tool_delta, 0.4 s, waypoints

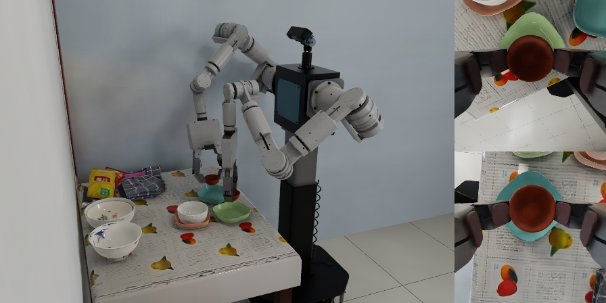R -68 798 1792, 16 93 -33, -91 1 -41, 56. L 16 785 1599, 2 100 -1, 21 1 98, 57. Camera 881, 0 34 94, 100 0 0

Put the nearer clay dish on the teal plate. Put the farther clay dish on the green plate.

R513499503499501504495 L500499499500500499493
